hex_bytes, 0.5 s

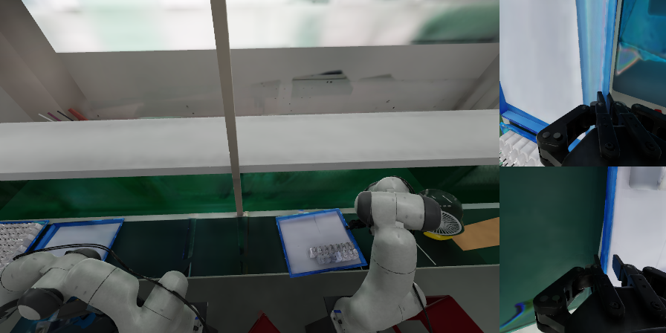R 595 1113 539, -47 88 8, -88 -46 -12, 24. L -1090 1099 249, -6 91 42, 5 42 -91, 7. Camera 1142, -1 72 69, 100 1 0

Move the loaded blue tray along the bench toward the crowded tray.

9CF7F67887FA9BD7E8B8D800800800802801809FF0
